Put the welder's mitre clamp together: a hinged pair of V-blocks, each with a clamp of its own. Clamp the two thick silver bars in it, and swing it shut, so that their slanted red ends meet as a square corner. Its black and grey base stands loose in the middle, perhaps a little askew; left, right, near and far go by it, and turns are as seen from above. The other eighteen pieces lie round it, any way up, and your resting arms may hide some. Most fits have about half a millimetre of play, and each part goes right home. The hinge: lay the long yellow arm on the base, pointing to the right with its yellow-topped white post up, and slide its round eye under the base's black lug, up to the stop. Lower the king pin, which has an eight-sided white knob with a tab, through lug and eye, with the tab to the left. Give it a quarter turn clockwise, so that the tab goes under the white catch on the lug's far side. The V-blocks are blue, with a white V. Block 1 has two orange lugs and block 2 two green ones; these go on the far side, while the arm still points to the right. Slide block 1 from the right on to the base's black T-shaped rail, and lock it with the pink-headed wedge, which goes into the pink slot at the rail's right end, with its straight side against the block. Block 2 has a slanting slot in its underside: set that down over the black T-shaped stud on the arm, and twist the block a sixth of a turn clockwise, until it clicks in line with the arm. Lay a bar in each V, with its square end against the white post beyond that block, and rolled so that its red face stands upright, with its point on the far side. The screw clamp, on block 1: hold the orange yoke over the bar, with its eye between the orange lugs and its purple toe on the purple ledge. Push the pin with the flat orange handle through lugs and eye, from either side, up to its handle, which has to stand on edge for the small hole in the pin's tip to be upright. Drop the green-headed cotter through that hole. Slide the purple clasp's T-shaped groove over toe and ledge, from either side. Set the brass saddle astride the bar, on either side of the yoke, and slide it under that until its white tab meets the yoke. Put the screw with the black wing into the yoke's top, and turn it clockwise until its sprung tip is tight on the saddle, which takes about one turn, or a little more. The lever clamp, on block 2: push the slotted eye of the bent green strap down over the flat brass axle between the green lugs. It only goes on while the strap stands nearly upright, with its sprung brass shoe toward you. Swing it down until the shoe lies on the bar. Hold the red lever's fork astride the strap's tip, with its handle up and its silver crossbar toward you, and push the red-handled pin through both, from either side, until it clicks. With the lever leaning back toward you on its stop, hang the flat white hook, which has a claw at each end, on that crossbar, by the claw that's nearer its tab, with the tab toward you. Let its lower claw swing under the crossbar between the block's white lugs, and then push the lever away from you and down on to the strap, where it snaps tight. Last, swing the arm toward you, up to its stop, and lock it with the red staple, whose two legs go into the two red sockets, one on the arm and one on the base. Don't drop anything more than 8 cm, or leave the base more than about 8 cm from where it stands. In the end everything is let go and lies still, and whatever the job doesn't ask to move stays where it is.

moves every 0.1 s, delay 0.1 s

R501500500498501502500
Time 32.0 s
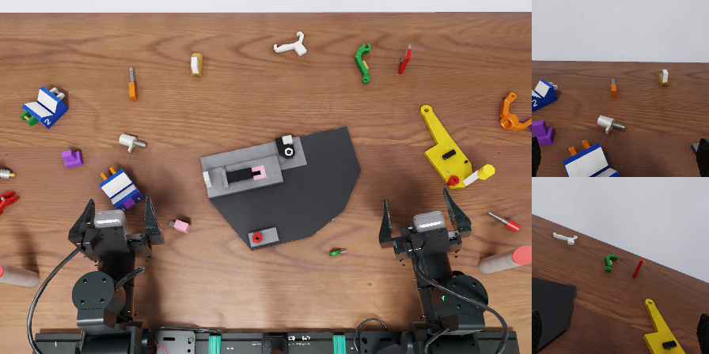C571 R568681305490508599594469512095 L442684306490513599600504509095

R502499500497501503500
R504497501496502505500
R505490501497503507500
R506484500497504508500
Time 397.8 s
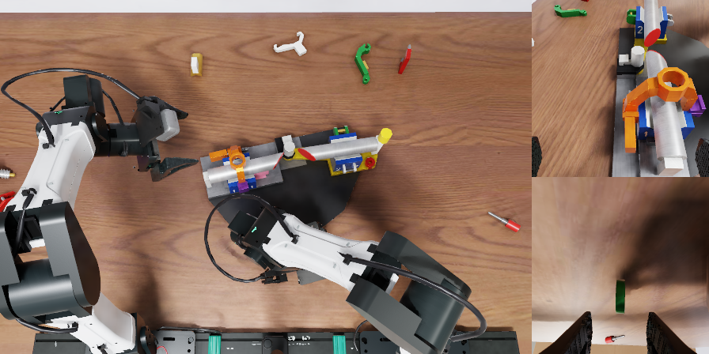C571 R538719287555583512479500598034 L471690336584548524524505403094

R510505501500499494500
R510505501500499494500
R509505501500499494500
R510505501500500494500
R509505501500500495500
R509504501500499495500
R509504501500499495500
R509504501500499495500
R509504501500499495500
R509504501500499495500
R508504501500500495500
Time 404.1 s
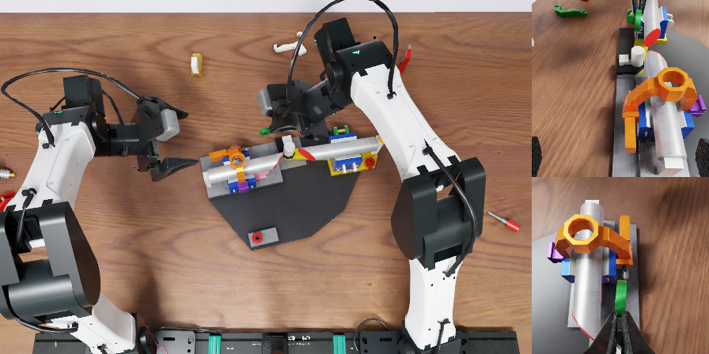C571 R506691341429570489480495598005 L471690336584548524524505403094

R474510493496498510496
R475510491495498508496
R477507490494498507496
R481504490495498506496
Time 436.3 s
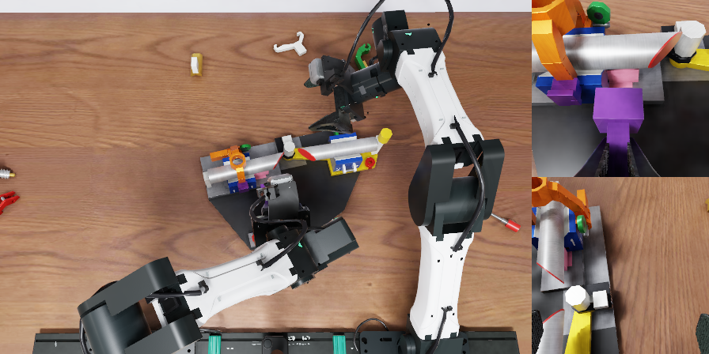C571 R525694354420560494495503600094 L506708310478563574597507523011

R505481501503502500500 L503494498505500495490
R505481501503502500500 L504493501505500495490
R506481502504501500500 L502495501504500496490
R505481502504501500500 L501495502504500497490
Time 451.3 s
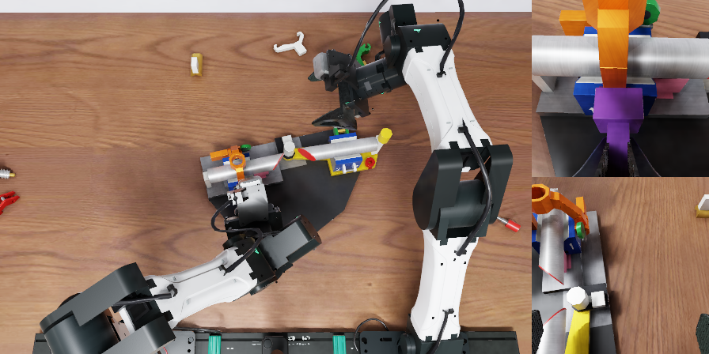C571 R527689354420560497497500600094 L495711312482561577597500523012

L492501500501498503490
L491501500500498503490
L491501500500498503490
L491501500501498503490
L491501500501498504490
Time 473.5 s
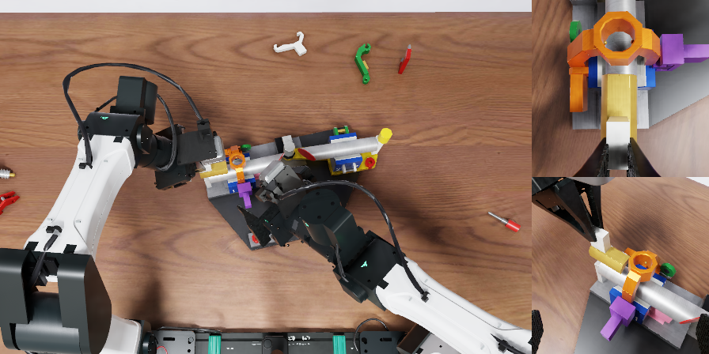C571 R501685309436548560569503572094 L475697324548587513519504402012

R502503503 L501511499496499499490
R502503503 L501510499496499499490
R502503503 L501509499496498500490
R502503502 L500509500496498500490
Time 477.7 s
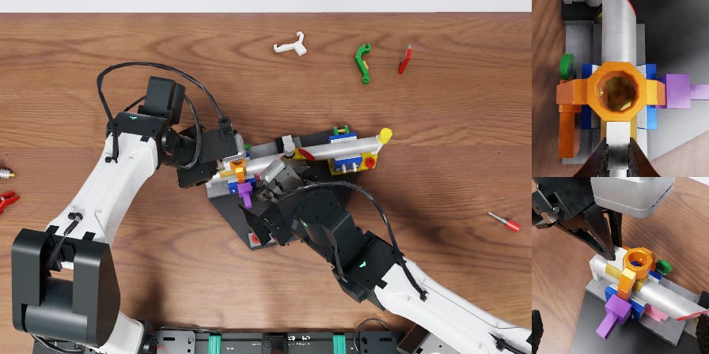C571 R502686310438549561571502570094 L484701326549586511521501402012

L502505499498501502490
L502505499498501502490
L502505499498501502490
L502505499498501502490
L501505499
L501505498
L500505498
R502499499501499499500 L500500500499500501490
R504499499502497497500 L500496502501500500490
R506498498503495495500 L500496502
R506496498504493495500 L500497502
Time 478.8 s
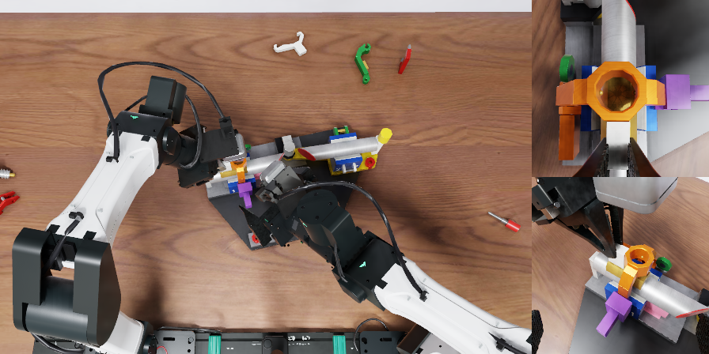C571 R503688309439551560570501571094 L484701326549586511521501402012

R506492498506492495500 L500497502
R507489499507490495500 L500497502
R506488499508488494500 L500497502
R506489500509487493500 L500497502
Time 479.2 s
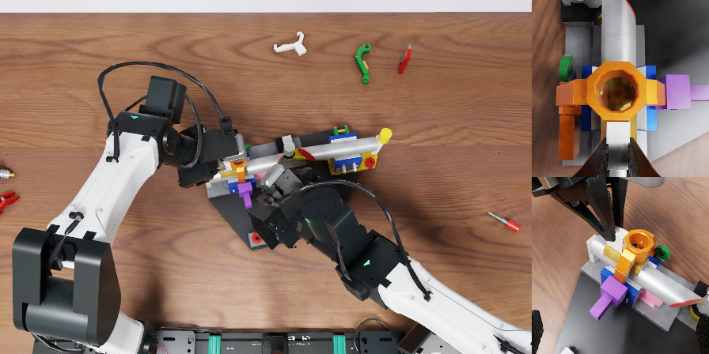C571 R506690309440556557566494575094 L484701326549586511521501402012

R503488501511484492500 L500497502
R502488503512482492500 L500497502
R501490506513479491500 L500497502
R500494508513477490500 L500497502
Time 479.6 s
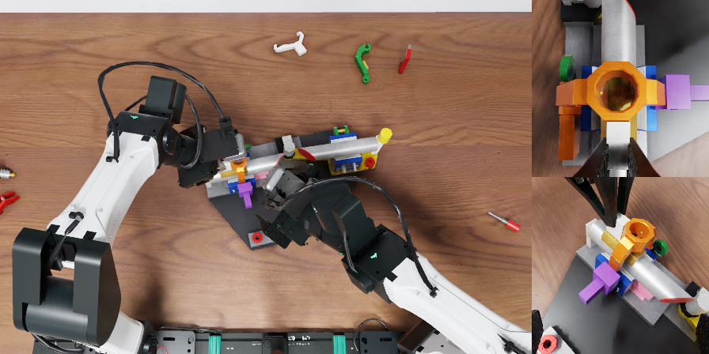C571 R508690309439558553556484581094 L484701326549586511521501402012

R498501511513475489492 L500497502
R497507512513474489492 L500497502
R497510515514473490483 L500497502
R497510516514472491486 L500497501
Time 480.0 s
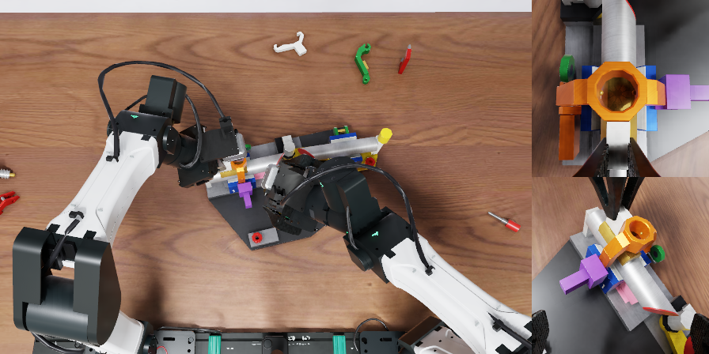C571 R509694315436562545533470589080 L484701326549586511521501402012

R498511518515471493481 L500498501
R498509519516471495487 L500498501
R497504511513477498494 L500498501
R497502509513479499486 L500498501
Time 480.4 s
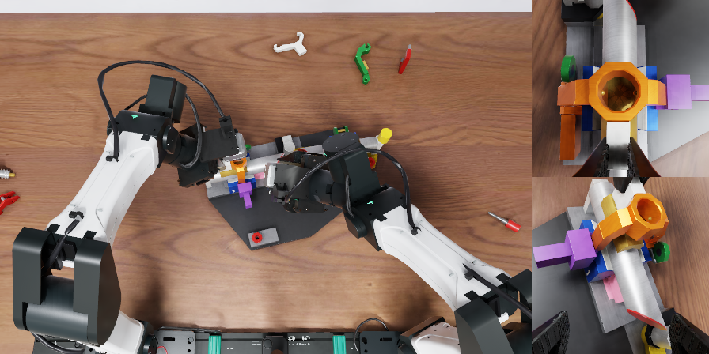C571 R510701321432564536510459591062 L484701326549586511521501402012

R498500510513480501486 L500498501
R500500511511483501493 L500498501
R501501508510484501500
R500498507509485502500
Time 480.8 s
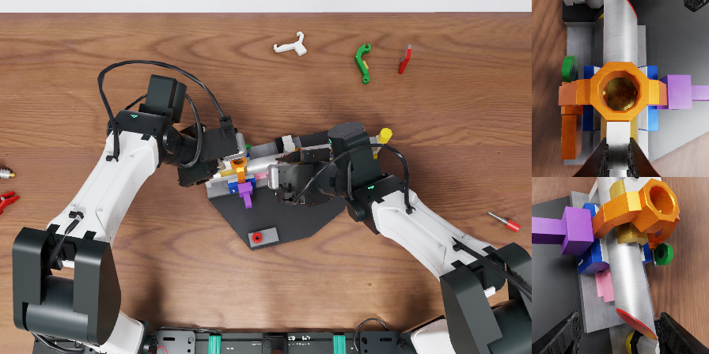C571 R511703324429563531496452587048 L484701326549586511521501402012

R501498507509487502500
R502498506508488502500
R502499504507488502500
R501497504506490503500
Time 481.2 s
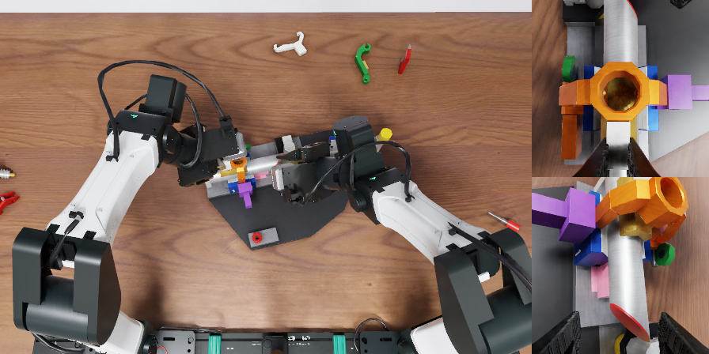C571 R512705327426561529488446583048 L484700326549586511521501402012

R502497503506491503500
R502497502505491503500
R501496502504493503500
R500495501503494503500
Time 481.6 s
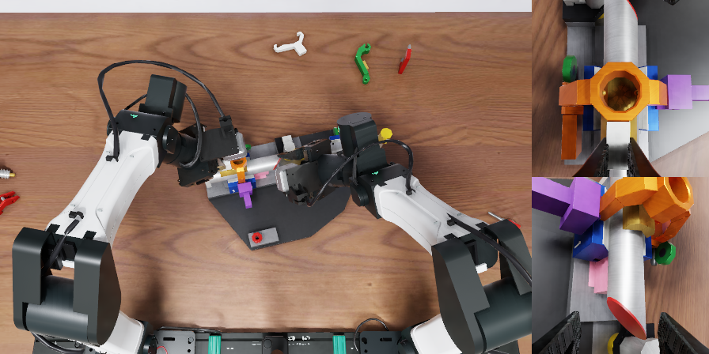C571 R513706328424560527483443580048 L484700326549586511521501402012

R500495500502496503500
R500495501501497503500
R500496501501497503500
R500496501501497503500
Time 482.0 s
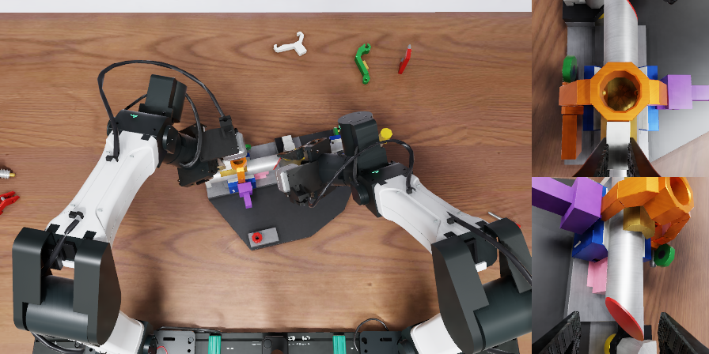C571 R512706327424559526482442580048 L484700326549586511521501402012

R500496501501497503500
R501495501501498503500
R501495501501498503500
R500496501501498502500
R499496500
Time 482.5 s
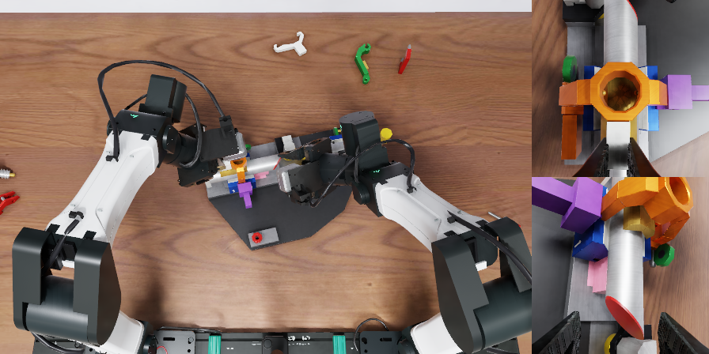C571 R513705328423559526482442579048 L484700326549586511521501402012

R499496501
R500496501
R499496501
R499497500
R500497500
R500497500
R500497500
R500497500
R500497500
R500497501
R499497501
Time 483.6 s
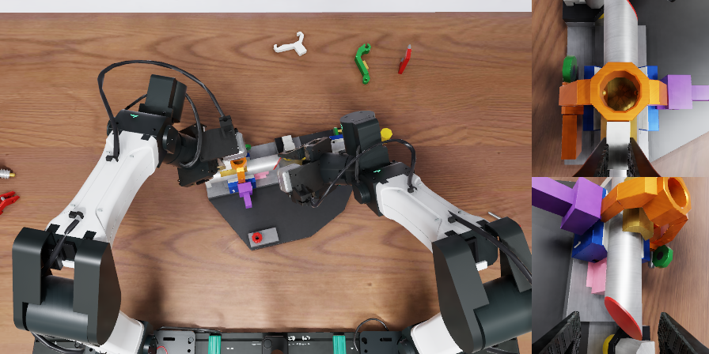C571 R513705328422558525482441579048 L484700326549586511521501402012

hold
hold
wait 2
R497503501
R495506502499500501500
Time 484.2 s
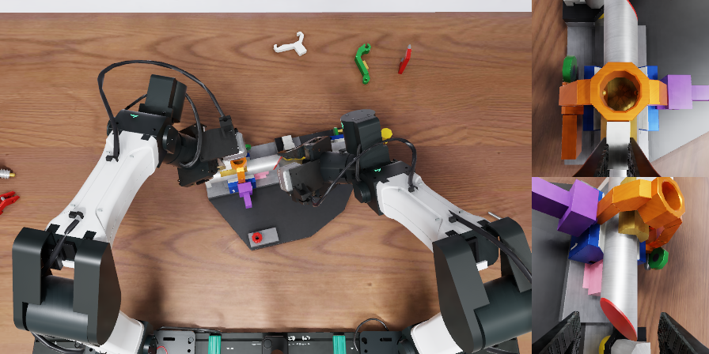C571 R512704328422557525482441579048 L484700326549586511521501402012

R493507502
R492506502
R491504502
R490504501
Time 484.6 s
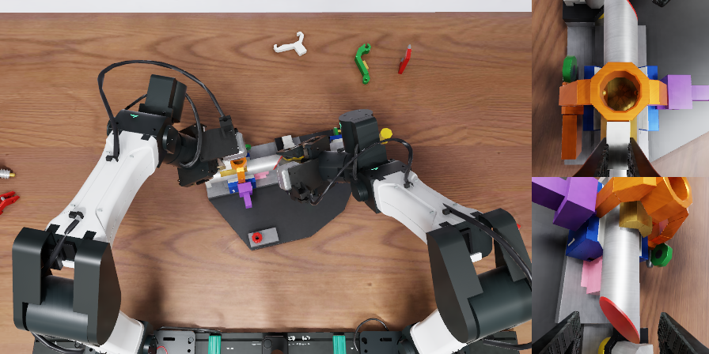C571 R512707330422557526482440578048 L484700326549586511521501402012

R489505500
R490506501
R490506501
R491506502
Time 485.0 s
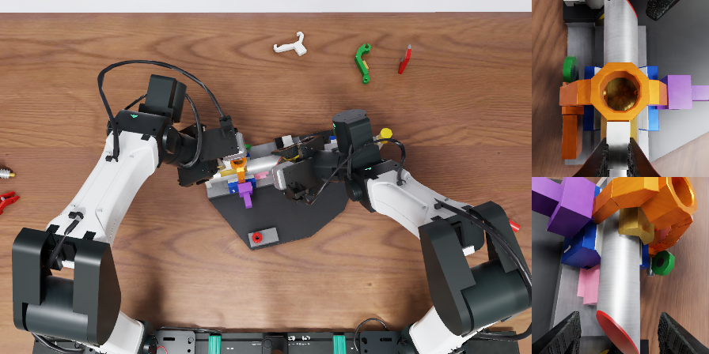C571 R509708330421556524482440578048 L484700326549586511521501402012

R491506502
R491506502
R492506502
R492506503
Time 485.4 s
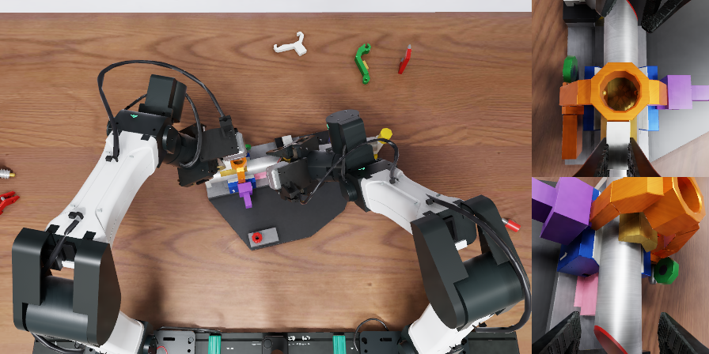C571 R506709330421556524482440578048 L484700326549586511521501402012

R494505502
R496503501
R498502501
R498502501
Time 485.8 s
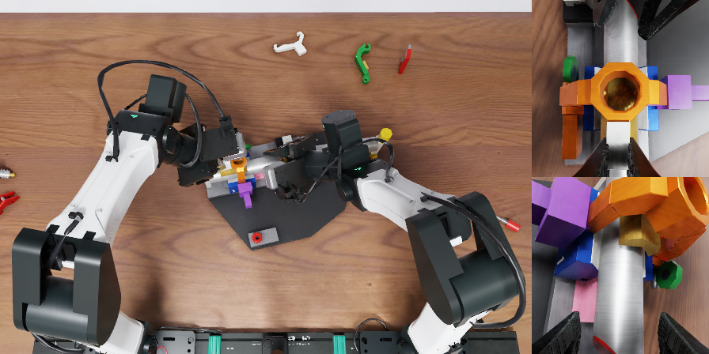C571 R505710331421556524482441578048 L484700326549586511521501402012

R498502501
R498502501
R498502501
R498502501
R498502500
hold
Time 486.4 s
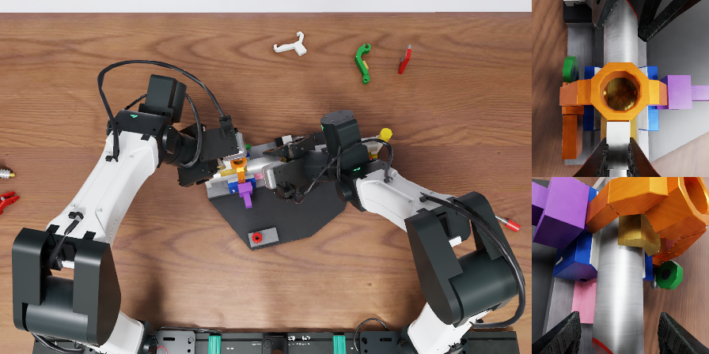C571 R505710331421557525482441579048 L484700326549586511521501402012

hold
hold
hold
R500500500500500500460
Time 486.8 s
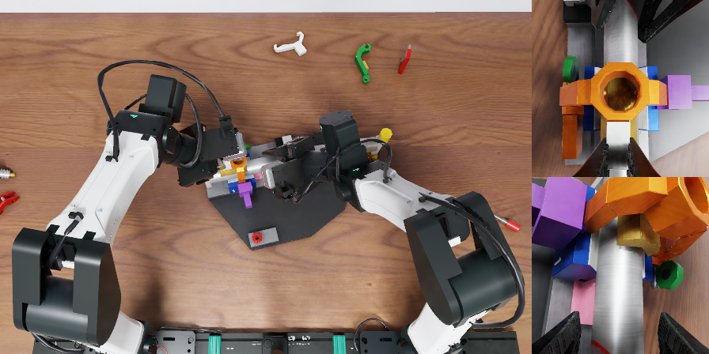C571 R505711331422557525483441579048 L484700326549586511521501402012

R500500500500500500460
R500500500500500500471
R500500500500500500471
R500500500500500500471
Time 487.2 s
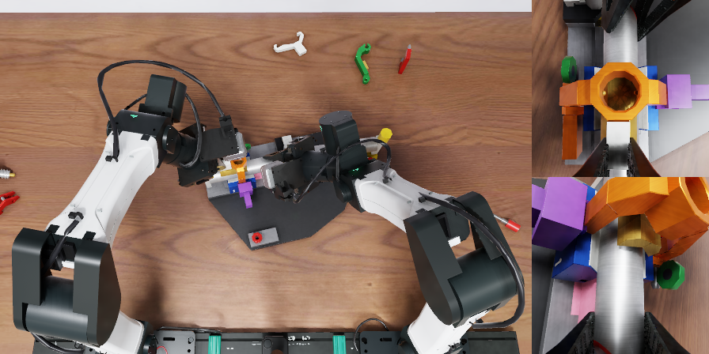C571 R505711331422557525483441579030 L484700326549586511521501402012

R500500500498499500490
R500499499495499499490
R499499499494499499490
R499499499494499500490
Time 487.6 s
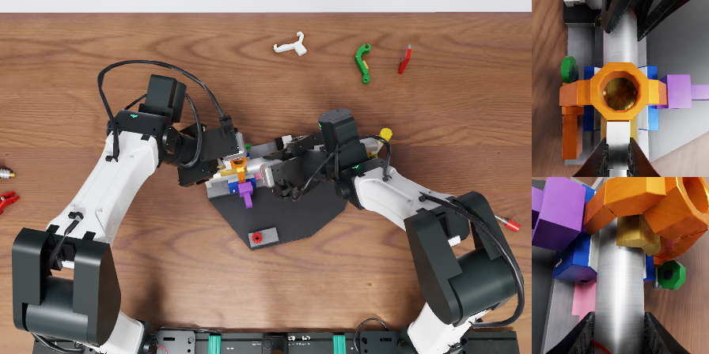C571 R505711331423559523482445581030 L484700326549586511521501402012

R499499498493499500490
R499499498492498500490
R499499498495498501490
R499499498497498502490
